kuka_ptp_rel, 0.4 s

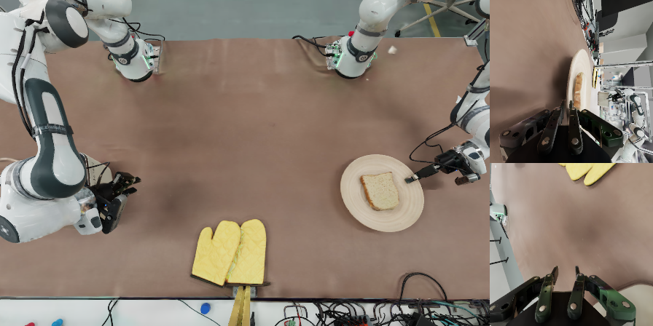R joints -1 50 10 -60 14 83 -50, 632 -365 165, -48 29 -83, 70 -45 -56, 38. L joints 41 42 -10 -106 -64 112 60, 584 646 52, 36 -82 -44, 13 -42 90, 9. Camera 827 29 938, -33 -2 -94, 0 100 -2

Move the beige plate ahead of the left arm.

R: GRIP(38.3)
L: PTP_REL {A1 -0.09, A2 0.99, A3 0.02, A4 0.34, A5 -0.27, A6 0.55, A7 0.68}
L: GRIP(3.6)
